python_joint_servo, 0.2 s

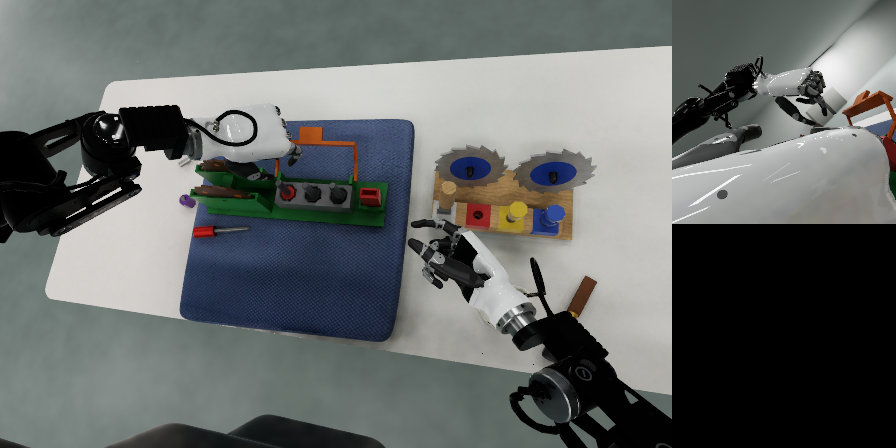R joints 9 -43 38 105 -12 -4 6, 353 -115 200, 41 83 38, 72 -4 -69, 40, tips -36 116 223, -29 171 204, -40 120 159, -60 125 150, -80 130 142. L joints -91 33 15 -78 97 -14 -16, 444 108 177, -20 -15 -97, 61 -79 0, 29, tips 36 123 223, 32 168 208, 41 123 159, 61 128 151, 82 135 145. Camera 228 -136 745, 22 23 -95, 14 -97 -20
right.servo_j([0.159, -0.745, 0.659, 1.836, -0.204, -0.073, 0.096])
right.gripper.move(0.040)
right.move_thumb(-0.036, 0.116, 0.223)
right.move_index(-0.029, 0.171, 0.204)
right.move_middle(-0.040, 0.120, 0.159)
right.move_ring(-0.060, 0.125, 0.150)
right.move_little(-0.080, 0.130, 0.142)
left.servo_j([-1.581, 0.575, 0.269, -1.360, 1.699, -0.237, -0.284])
left.gripper.move(0.029)
left.move_thumb(0.036, 0.123, 0.223)
left.move_index(0.032, 0.168, 0.208)
left.move_middle(0.041, 0.123, 0.159)
left.move_ring(0.061, 0.128, 0.151)
left.move_little(0.082, 0.135, 0.145)

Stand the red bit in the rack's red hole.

right.gripper.move(0.045)
right.move_thumb(-0.036, 0.117, 0.223)
right.move_index(-0.030, 0.171, 0.204)
left.servo_j([-1.573, 0.595, 0.274, -1.375, 1.704, -0.228, -0.277])
left.gripper.move(0.034)
